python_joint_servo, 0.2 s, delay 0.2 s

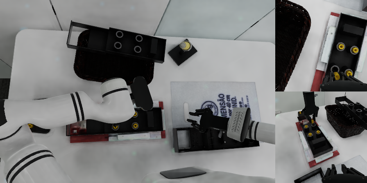R joints -5 79 -129 -115 -110 -37 134, 215 -100 109, 27 65 -71, 92 -39 0, 15. L joints -46 -79 -38 -110 -64 80 180, 234 188 95, 0 0 -100, -96 -27 0, 15. Camera 148 208 858, 22 -14 -97, -4 -99 14
right.servo_j([-0.079, 1.386, -2.259, -2.005, -1.923, -0.654, 2.337])
right.gripper.move(0.015)
left.servo_j([-0.798, -1.378, -0.657, -1.921, -1.108, 1.392, 3.145])
left.gripper.move(0.015)

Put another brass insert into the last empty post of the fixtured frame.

right.gripper.move(0.016)
left.servo_j([-0.818, -1.413, -0.650, -1.903, -1.097, 1.399, 3.125])
left.gripper.move(0.000)
